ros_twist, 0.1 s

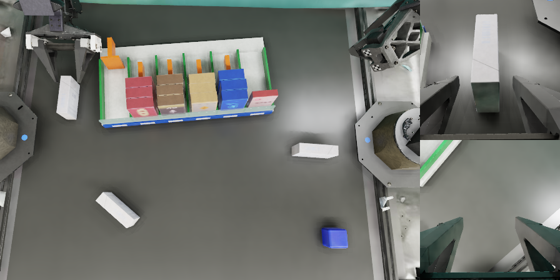R 154 -295 215, 29 33 -90, 75 -67 0, 43. L 139 306 46, -94 -2 -34, -2 100 0, 43. Camera -137 -3 677, 21 -3 -98, 1 -100 4

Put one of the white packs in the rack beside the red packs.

right_twist: {linear: {x: 0.000, y: 0.000, z: 0.000}, angular: {x: 0.00, y: 0.00, z: 0.00}}
right_gripper: {position: 0.043}
left_twist: {linear: {x: 0.007, y: -0.003, z: 0.005}, angular: {x: 0.00, y: 0.00, z: 0.00}}
left_gripper: {position: 0.043}
